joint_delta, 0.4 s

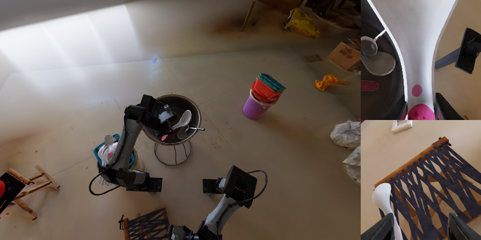R joints 149 91 42 0 42 62, -253 52 464, -8 83 -56, 93 -15 -34, 51. L joints -13 79 94 -88 40 41, 219 66 679, 6 -68 -73, -88 -38 28, 24. Camera -133 8 1352, 52 2 -85, 3 -100 0

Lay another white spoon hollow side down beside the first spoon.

R517331378575618531501 L485447472502590372476
